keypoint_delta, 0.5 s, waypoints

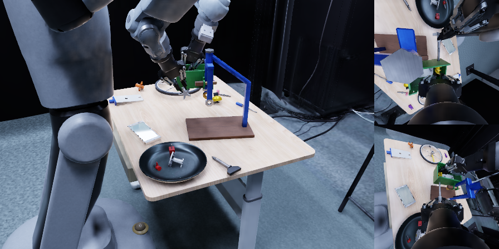R -14 439 1013, 35 83 43, 90 -42 8, 14. L -18 445 1148, -35 91 22, -94 -34 -7, 16. Camera 628, 0 49 87, 100 1 0

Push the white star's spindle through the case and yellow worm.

R500500510514494502488506500 L500500500515505501486495499
